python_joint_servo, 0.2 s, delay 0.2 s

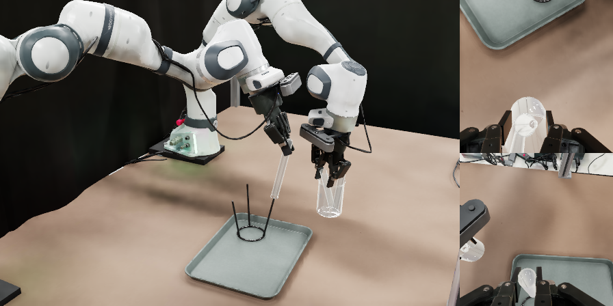R joints 66 38 -15 -73 -15 127 53, 520 99 280, 46 4 -89, 14 -99 3, 21. L joints 1 33 -28 -99 14 119 85, 571 278 127, -17 2 -99, -88 45 16, 46. Camera 954 -1038 767, -43 82 -38, 88 47 0
right.servo_j([1.153, 0.669, -0.266, -1.271, -0.257, 2.221, 0.922])
right.gripper.move(0.021)
left.servo_j([0.022, 0.581, -0.495, -1.727, 0.251, 2.082, 1.485])
left.gripper.move(0.046)

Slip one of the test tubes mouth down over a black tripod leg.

right.servo_j([1.158, 0.674, -0.267, -1.303, -0.263, 2.257, 0.938])
right.gripper.move(0.000)
